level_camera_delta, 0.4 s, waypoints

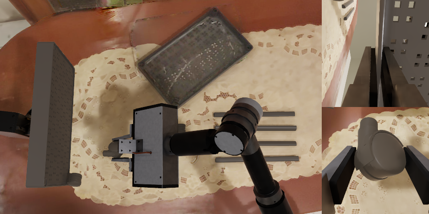R -85 711 57, -69 73 1, 0 -1 100, 36. L -218 760 103, 99 -1 -11, -1 -100 0, 3. Camera 872, 1 98 21, 100 -1 0

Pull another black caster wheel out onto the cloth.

R594614522498500485464 L500500500500500500497
